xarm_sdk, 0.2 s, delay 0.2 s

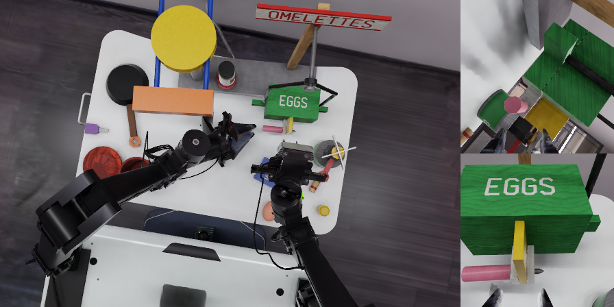R 345 -194 124, 86 3 -51, 3 -100 0, 25. L 369 -96 98, 50 -77 -39, 62 0 79, 26. Camera 262 -67 999, 5 1 -100, 16 -99 0
right.set_servo_cartesian([345.1, -193.5, 124.3, 179.5, -59.5, 2.3])
right.set_gripper_position(244)
left.set_servo_cartesian([369.4, -96.2, 97.7, 116.5, 28.6, 46.5])
left.set_gripper_position(253)

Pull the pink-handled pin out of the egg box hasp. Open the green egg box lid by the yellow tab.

right.set_servo_cartesian([345.2, -193.4, 124.5, 179.5, -59.6, 2.3])
right.set_gripper_position(236)
left.set_servo_cartesian([366.1, -102.5, 89.7, 119.8, 35.7, 48.3])
left.set_gripper_position(247)
